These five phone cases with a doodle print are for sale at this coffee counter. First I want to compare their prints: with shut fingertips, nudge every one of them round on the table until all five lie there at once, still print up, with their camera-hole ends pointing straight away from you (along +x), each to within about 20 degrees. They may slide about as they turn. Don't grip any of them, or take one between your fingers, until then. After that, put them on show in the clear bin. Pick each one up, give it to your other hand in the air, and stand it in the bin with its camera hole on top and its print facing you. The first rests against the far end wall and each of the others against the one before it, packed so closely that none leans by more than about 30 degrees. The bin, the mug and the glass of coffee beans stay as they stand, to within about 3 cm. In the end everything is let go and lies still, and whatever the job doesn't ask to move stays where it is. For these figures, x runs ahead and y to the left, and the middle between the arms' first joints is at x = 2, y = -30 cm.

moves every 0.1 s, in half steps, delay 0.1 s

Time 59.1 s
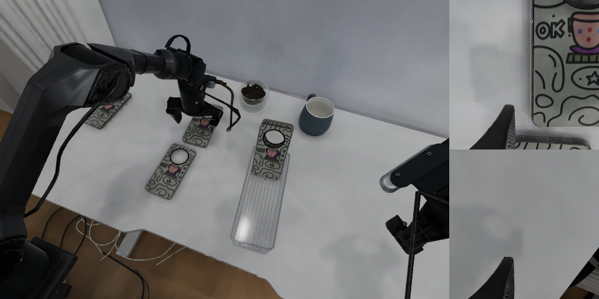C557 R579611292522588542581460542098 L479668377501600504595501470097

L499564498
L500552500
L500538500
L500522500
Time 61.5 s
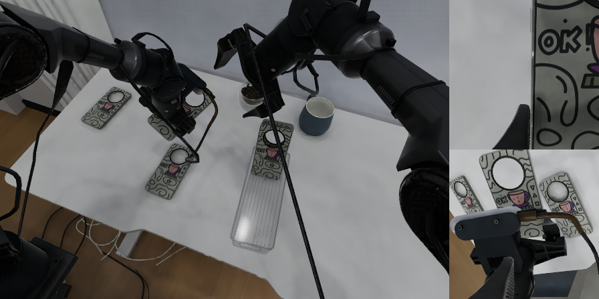C557 R500600345452584526546549426098 L466634355489592537569534436080

R474484499495504510500 L535368407550570491490
R487484501 L528400427538554492490
R492484501 L521426445529540491490
R491486499 L513458472517522494490
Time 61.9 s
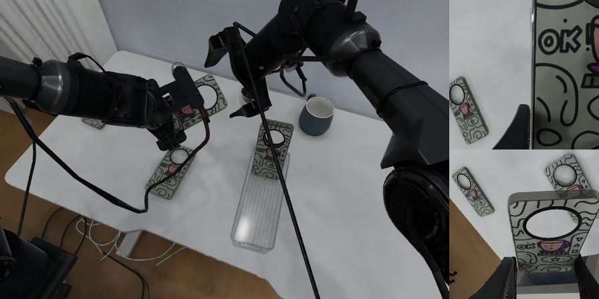C557 R497600345450583525543548424098 L470616342508582557546548425080

R491488499 L508478486509510495490
R493488498 L505488496505504496490
R496490500 L505490496
R498492501 L505490496
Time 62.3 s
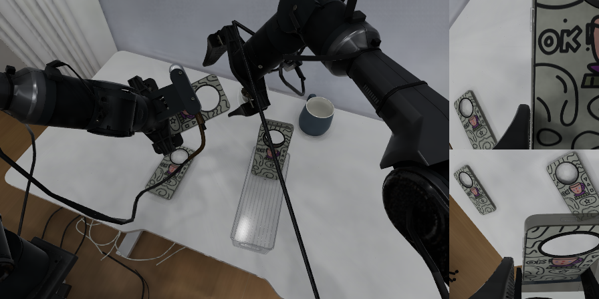C557 R497599345450583525542549424098 L470615341511580559544549425080

R500496500 L505490496
L504494499
hold
hold
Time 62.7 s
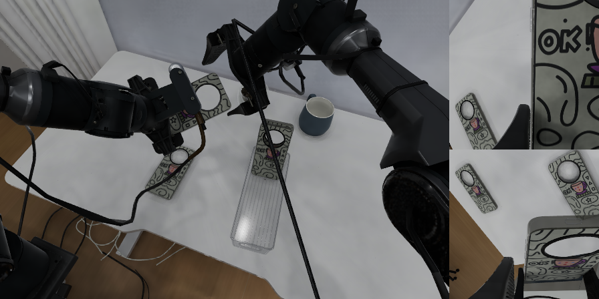C557 R496599345449582525542549424098 L471614341512579560544550425080

hold
R490516506
R479532512501500502500
R473542519
R472548522
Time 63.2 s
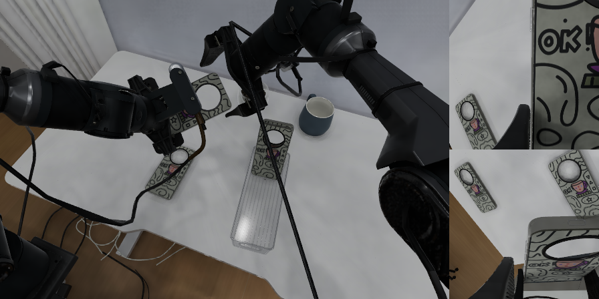C557 R494602346449582525543549424098 L471613341513579560544550425080

R481532518
R490516513
R497504510
R499502509
